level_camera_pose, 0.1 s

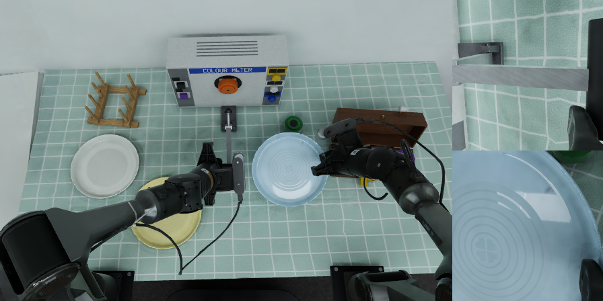R 221 749 289, -24 87 43, 92 7 38, 3. L -39 772 275, 21 82 52, 0 54 -84, 18. Camera 858, -2 92 38, 100 2 0
R555687322476587543592507538003 L490693319521582552500554416018

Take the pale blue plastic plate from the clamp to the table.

R555694315471592528591517537000 L492693318524582552501553415000
